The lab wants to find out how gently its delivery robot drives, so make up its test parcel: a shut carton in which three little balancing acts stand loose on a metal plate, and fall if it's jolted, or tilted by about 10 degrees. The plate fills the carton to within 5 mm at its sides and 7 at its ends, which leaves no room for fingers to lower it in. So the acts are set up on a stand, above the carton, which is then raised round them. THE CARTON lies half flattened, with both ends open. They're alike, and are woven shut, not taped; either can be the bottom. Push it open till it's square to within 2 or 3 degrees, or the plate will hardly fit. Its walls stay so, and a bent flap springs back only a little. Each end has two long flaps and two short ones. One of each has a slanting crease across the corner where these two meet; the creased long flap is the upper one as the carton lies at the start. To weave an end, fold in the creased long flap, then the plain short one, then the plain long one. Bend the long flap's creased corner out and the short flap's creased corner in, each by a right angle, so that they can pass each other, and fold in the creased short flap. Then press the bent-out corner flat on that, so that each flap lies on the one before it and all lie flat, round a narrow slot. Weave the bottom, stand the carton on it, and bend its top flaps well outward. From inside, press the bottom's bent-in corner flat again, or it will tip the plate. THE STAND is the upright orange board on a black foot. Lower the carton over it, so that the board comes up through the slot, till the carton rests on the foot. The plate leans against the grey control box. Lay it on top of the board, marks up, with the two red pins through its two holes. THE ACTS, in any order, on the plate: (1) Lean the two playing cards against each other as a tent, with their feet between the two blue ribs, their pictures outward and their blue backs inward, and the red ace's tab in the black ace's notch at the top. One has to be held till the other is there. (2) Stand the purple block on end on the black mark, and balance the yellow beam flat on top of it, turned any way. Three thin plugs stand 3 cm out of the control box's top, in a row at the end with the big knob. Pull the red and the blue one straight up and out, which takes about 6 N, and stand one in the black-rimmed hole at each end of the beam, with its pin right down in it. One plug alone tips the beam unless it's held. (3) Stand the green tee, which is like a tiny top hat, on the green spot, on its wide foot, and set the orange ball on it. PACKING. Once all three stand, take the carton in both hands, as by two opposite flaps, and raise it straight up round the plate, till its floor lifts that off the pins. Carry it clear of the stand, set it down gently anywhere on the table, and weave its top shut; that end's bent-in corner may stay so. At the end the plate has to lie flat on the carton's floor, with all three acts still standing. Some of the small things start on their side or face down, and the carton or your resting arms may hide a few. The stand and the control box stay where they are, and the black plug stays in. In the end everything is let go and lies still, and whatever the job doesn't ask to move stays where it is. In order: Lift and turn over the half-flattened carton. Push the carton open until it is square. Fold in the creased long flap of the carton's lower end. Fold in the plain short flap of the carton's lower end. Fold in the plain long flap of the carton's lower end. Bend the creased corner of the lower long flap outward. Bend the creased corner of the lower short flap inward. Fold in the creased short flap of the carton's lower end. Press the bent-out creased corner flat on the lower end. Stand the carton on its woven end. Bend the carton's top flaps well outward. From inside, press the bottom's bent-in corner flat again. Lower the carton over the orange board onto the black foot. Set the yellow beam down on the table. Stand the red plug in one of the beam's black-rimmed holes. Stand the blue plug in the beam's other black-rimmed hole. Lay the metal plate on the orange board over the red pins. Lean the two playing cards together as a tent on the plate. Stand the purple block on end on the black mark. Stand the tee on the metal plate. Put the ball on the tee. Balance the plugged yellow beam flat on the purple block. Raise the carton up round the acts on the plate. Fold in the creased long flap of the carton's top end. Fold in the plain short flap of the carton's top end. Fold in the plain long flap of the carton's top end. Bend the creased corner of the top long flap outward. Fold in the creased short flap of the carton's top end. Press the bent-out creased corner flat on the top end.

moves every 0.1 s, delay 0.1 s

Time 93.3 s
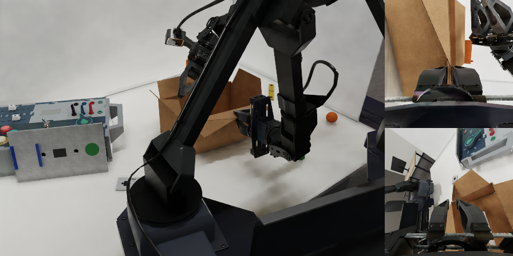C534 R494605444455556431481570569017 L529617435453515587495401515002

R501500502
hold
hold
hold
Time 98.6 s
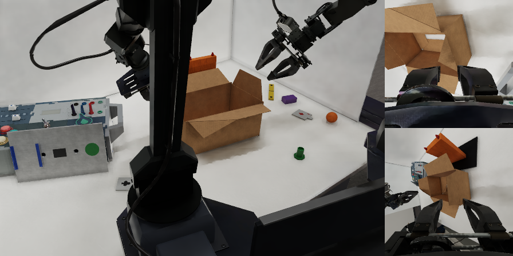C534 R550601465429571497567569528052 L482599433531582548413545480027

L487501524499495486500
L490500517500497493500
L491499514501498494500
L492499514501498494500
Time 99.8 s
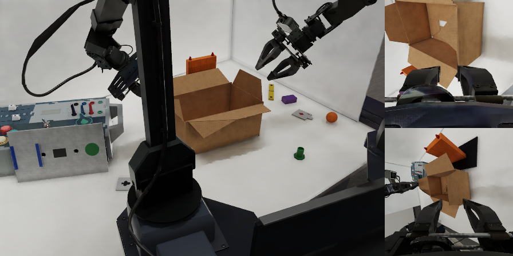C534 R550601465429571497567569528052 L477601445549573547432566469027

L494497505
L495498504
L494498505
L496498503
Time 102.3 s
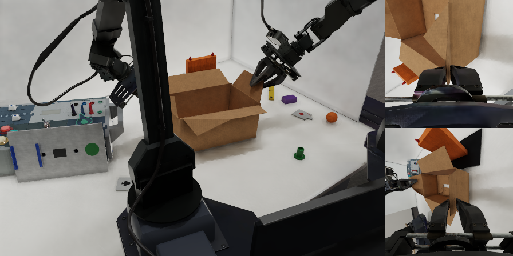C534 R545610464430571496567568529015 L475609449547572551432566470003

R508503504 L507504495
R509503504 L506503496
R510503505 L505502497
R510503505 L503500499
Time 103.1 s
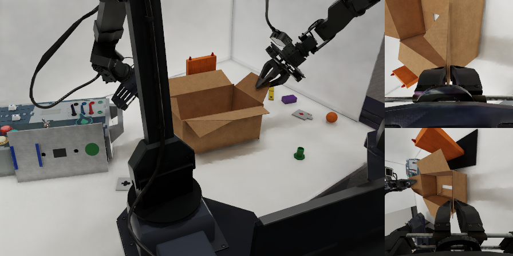C534 R548611465430572496567568530003 L477610448548572549432567469002

R503501503
R503501503
R502501503
R502501502
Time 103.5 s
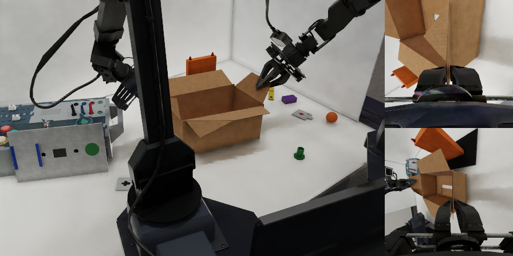C534 R548611465430572495568568530002 L477610448548572549432567469002

R502500502
R501500502
R501500502
hold
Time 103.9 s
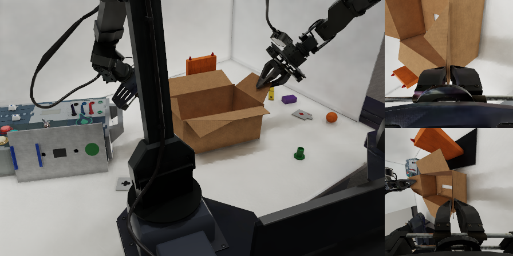C534 R548611465430572495568568529002 L477610448548572549432567469002

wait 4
R499500501 L499501499501501500499
R498500501501502500498 L500501497501503500499
R497500501502503500498 L501501496501504499499
R496499500502503500498 L500503495501504499499
R496499497502502500498 L499504495501503499499
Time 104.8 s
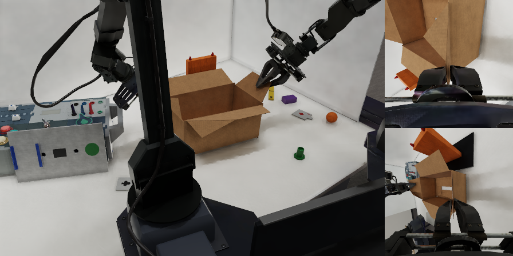C534 R548612467431572499569567527002 L478609447551571549431567473002

R496499496501502500498 L498504495501502500499
R497499495 L497505496
R497499495 L497504498
R498499494500500500520 L497503499
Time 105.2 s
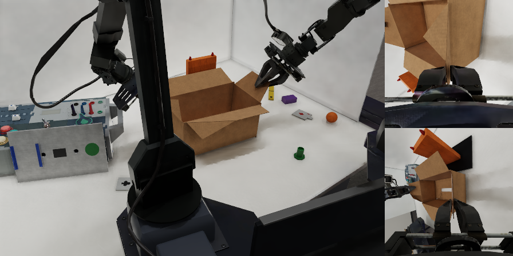C534 R548612467431572502570567526002 L479609446552570548431568475002

R498499494500499500520 L497503499
R497498494501498500514 L497503499
R497497495 L497503499
R497498495 L498502499
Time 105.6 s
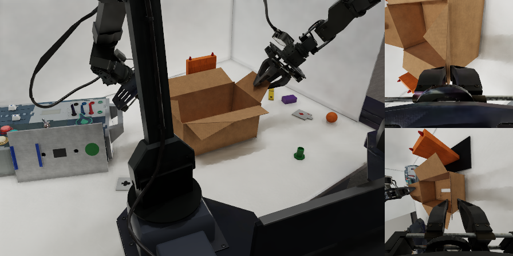C534 R548612467431572503571566525021 L478610446552571548430568476002

R498499497
R499500498
R506489500
R513478502
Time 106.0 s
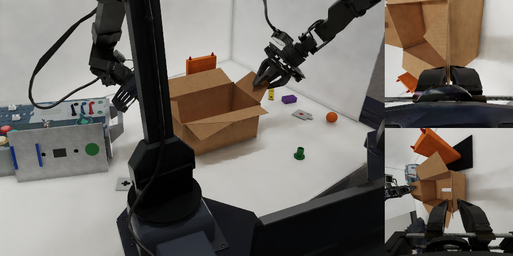C534 R548611466431572501570566527021 L478610446552571548431568476002

R508467503500499498479
R501462504500499495479
R495467504502498496490
R481483498502496495500
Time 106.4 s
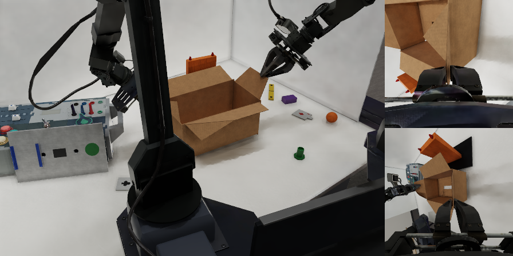C534 R550601465434575500573564525002 L478610446552571548431568475002

R469497493502495493500
R460503489501495493500
R456506485500494493498 L505499501
R454508484500494493498 L505499501
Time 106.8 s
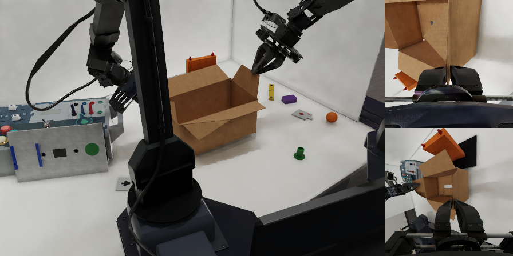C534 R542600463441581498577557528001 L476611446551571549431568474002

R456509487501495493500 L504500500
R458509490501495493500
R459509491501495493500
R500500500500500500500
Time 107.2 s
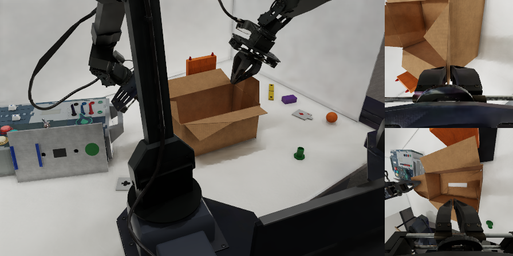C534 R527603457449586493581551531000 L478610446552571548431568475002

R500500500500500500500
R500498506
R495499504
R495498503
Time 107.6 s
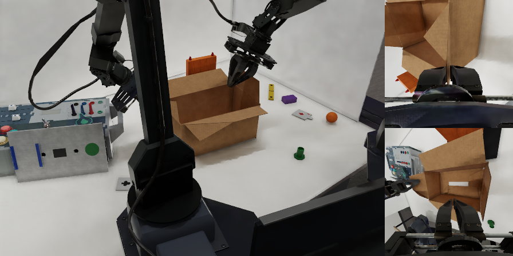C534 R526604455450586492581549531000 L478610446552571548431568475002

R495498503
R496498502
R498499502
hold
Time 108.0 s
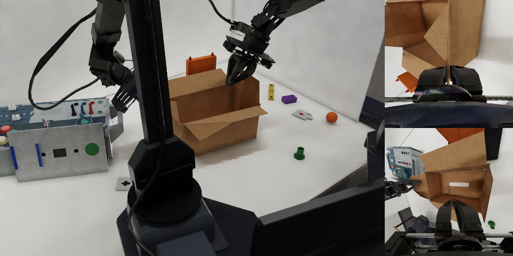C534 R525604456450586492581550531000 L478610446552571548431568475002

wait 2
R486503497500499498500
R472506492500497495500
R465508487500496494500
R464509486501495493500
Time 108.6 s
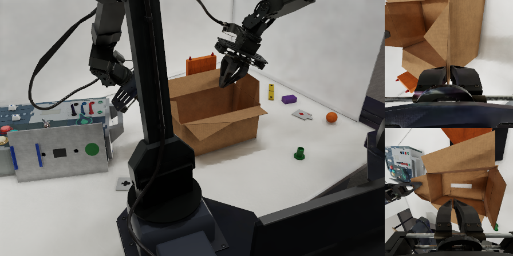C534 R519605455453588492582547532000 L478610446552571548431568475002

R463509488501496493500
R466508490501496494500
R472517489501497496500
R478526489501498497500
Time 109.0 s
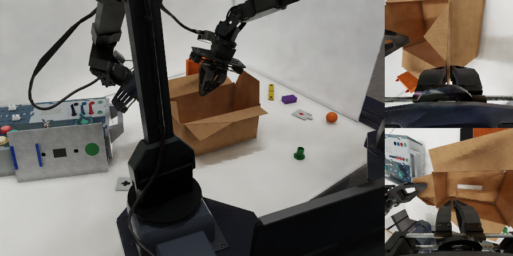C534 R506609450460591490584540536000 L478610446552571548431568475002

R483528490500498497500
R489531490
R493533490
R496527492
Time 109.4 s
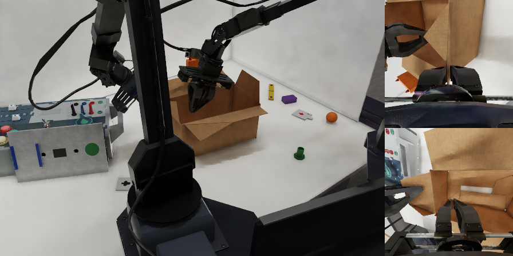C534 R500620447464593490585537537000 L478610446552571548431568475002

R502527490
R505529489
R506532487
R505532487
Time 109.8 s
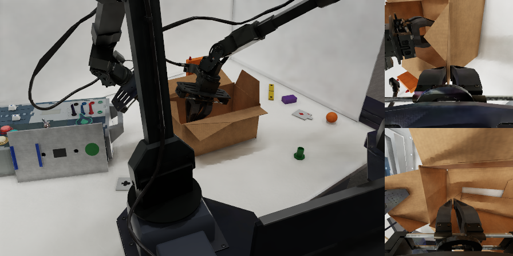C534 R499630444463592490585538537000 L478610446552571548431568475002

R505521490
R505509494
R505508497
R505511498501500500500
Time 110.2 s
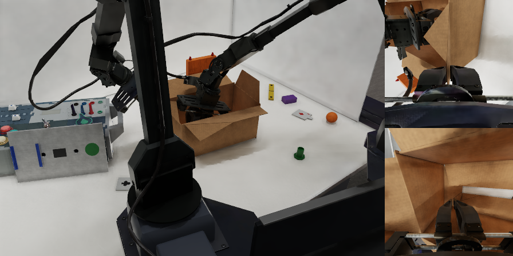C534 R499637442463592490585538537000 L478610446552571548431568475002

R505515498
R505515498
R505515498
R506515498
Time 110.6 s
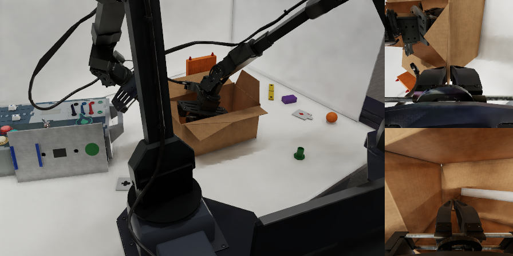C534 R499642442462592491585538536000 L478610446552571548431568475002

R505510498
R506506499
R506502500
R506502499
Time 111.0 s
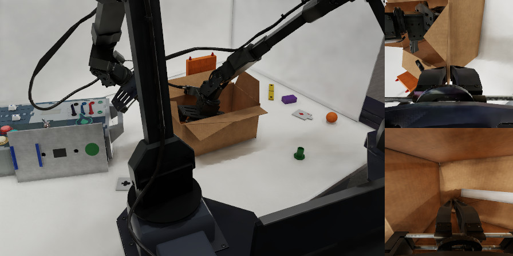C534 R499644441462592491585539537000 L478611446552571548431568475002

R506488504
R505473509
R502458513
R499450516
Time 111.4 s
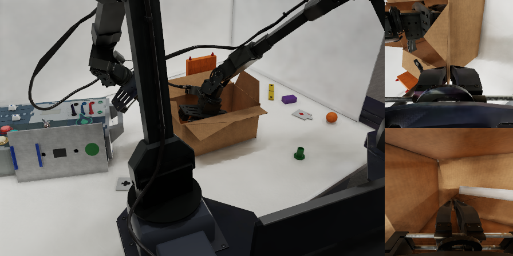C534 R501642441465593489585536538000 L478611446552571548431568475002

R499440517
R501432516
R505428516501501503500
R509428518501501504500
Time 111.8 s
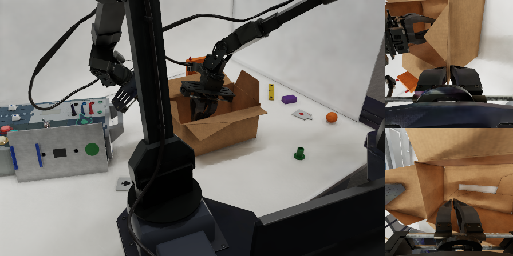C534 R503625445465593489585536538000 L478610446552571548431568475002

R521434520501503508500
R531441521501505512500
R542450522501505514500
R545455522500506514500
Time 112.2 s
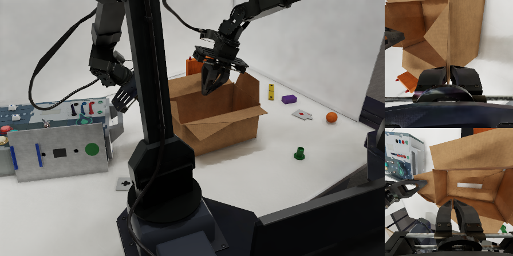C534 R511605450457590490582543537000 L478610446552571548431568475002

R544466519500506513540
R541475516500505512540
R537480514500505511540
R537489514499505510521
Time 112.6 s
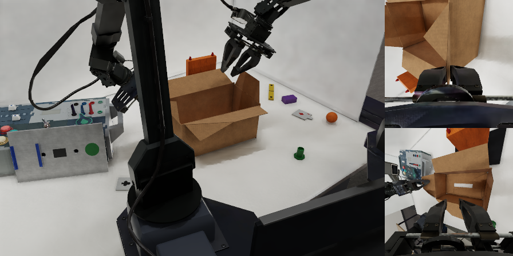C534 R526595456444582493577555533036 L478610446552571548431568475002

R537496513499505510508
R534499512499505509500
R527499509499504507500
R519505506499503505500
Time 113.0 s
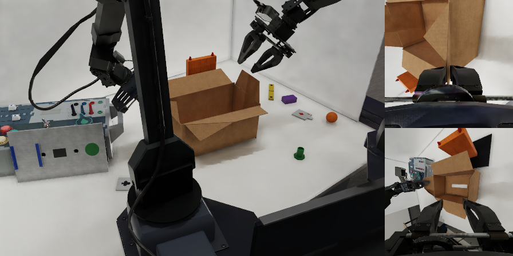C534 R538593461435576495571563531050 L478610446552571548431568475002

R514510504499502503500
R511511503499502502500
R509510503
R508509503499502502500
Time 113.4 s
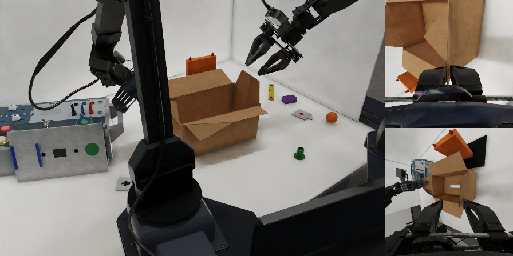C534 R543596462432573496569566530050 L478610446552571548431568475002

R507509503
R507509503
R507509503499501501500
R507510503
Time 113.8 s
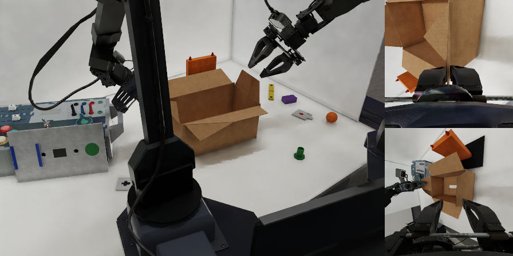C534 R545598462430572497568567530050 L478610446552571548431568475002

R505508502
R503505501
R502504501
R502504500
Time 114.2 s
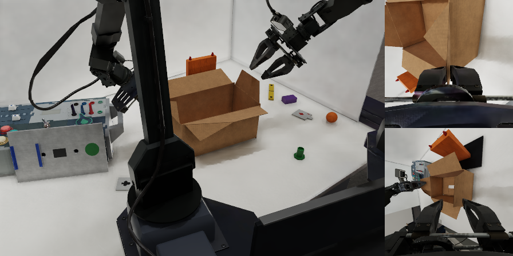C534 R546599463430571497567568530050 L478610446552571548431568475002

R502504500
R503504501
R502503501
hold
hold
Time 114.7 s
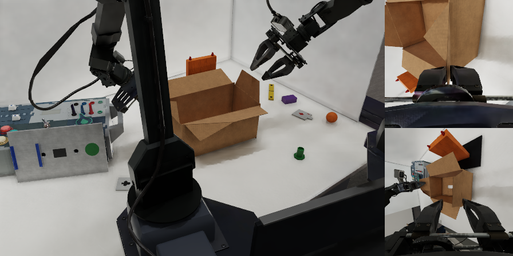C534 R546600463430571497568568529050 L478610446552571548431568475002

hold
hold
R495509497
R490518494
R487523493
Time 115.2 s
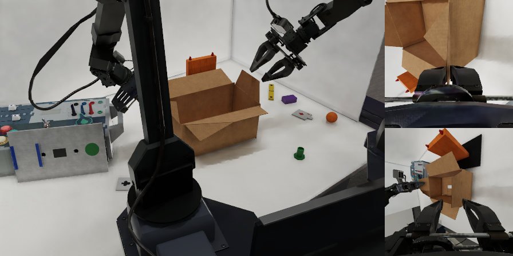C534 R546602463430571497568568528050 L478610446552571548431568475002

R485522491
R489515493
R493507496
R497502497
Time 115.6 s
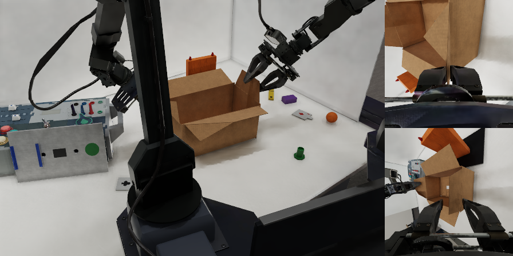C534 R542609462430571497568568528050 L478610446552571548431568475002

R502501500500500500463
R507503502500500500463
R507503502500500500476
R508503503499500500494
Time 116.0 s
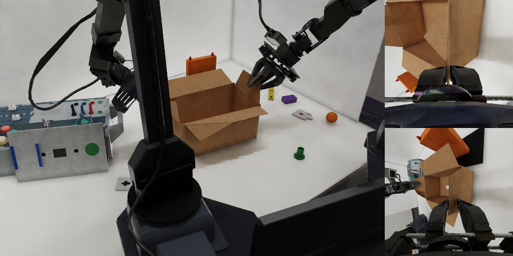C534 R543609462430571497568568528018 L478610446552571548431568475002

R507503502
R508503503
R508503502
R508503502500501499500
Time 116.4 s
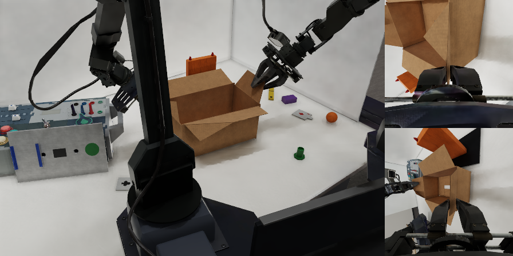C534 R545610463430571497568568528014 L478611446552571548431568475002

R508503503
R507502502
R505501501
R502501501
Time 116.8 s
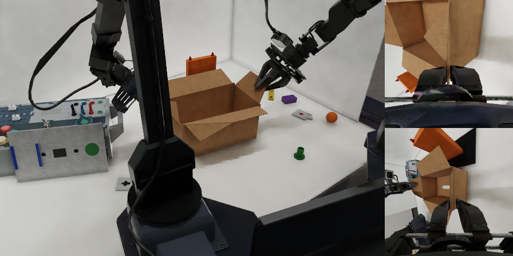C534 R548612464431572497569567527014 L478611446552571548431568475002

R501500501500500500486
R501499501500500500486
hold
hold
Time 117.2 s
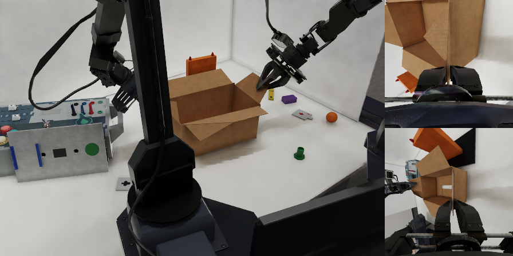C534 R548612464430572497569568527002 L478611446552571548431568475002

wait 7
R499493500 L500494501
R499487500 L501487500
R499474500 L500473501
R497461502 L498462502
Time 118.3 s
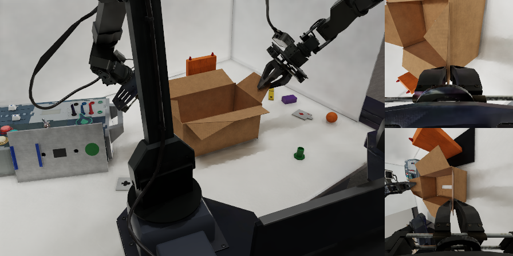C534 R549610463431573496570567526002 L479609445553571547431568474002

R496449503502499502498 L497451504
R495442504502499503498 L497444504
R496439505502499503498 L498440505
R496437506502500502498 L498439506
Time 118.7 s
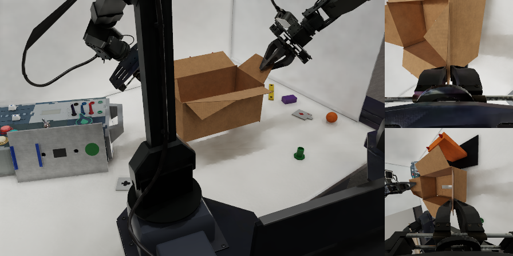C534 R549594464431572496569567525002 L478593446553571547432568474002

R496436507502500502498 L498438507
R497436507502500502498 L498438507
R496439512502499502498 L496440513
R495440519502499502498 L495442519
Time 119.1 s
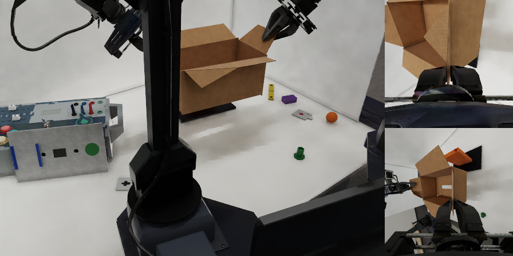C534 R548574466431572496569568525002 L478573448553571547432568474002

R494456528 L494457529
R493472535 L493474536
R493482535 L494484536
R492489537 L493491537
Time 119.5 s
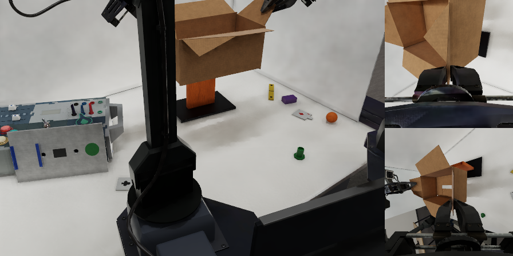C534 R547561477431572496569568526002 L477559459553571547431568475002

R491494539 L493495540
R492495538 L492497539
R493495539 L492497539501499501499
R493494536502499502498 L493496537
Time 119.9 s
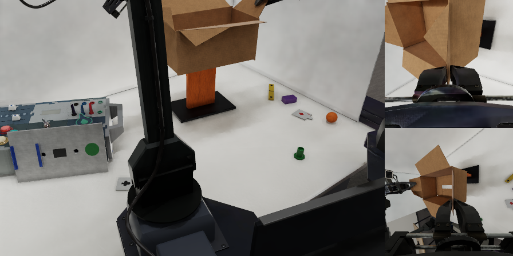C534 R545561488431573496569567526002 L475559470553571547431568474002

R493495532502499502498 L494497533
R494494524502500503498 L495496524
R494495519502500503498 L494496520
R494494517502499502498 L495496517
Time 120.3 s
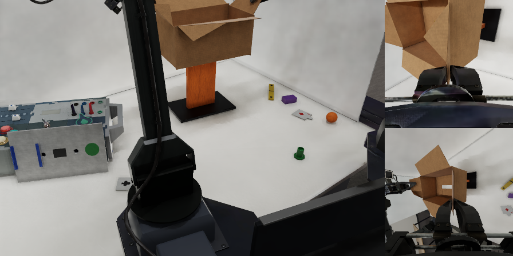C534 R544562498431573496569567526002 L473560480552571547431568474002

R496494515502499502498 L496496516
R496493513502500502498 L497496513
R497493511502500502498 L497496511
R496493509502500502498 L497495509
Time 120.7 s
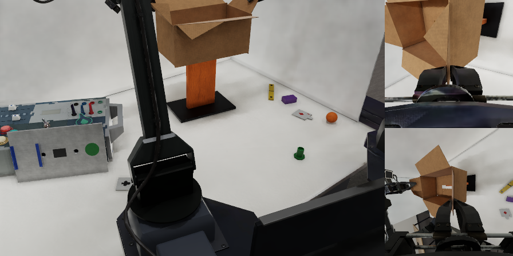C534 R543562503431573496569567526002 L472561485552571547431568474002

R497495506502499502498 L498498507
R497498504502499503498 L498500505
R498499504502500503498 L499500504
R497497502502500503498 L499499503
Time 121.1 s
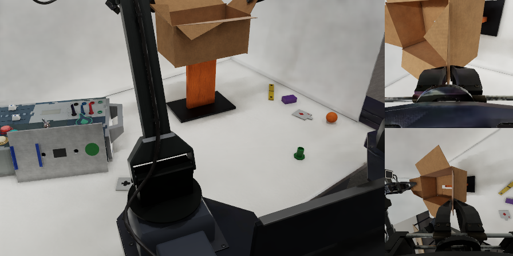C534 R542563505431572496569567526002 L472562487552571547431568474002

R498496501 L499498502
R498496500 L499498501
R498496500 L500498501
R498496500 L499497501
R498496500 L499497501
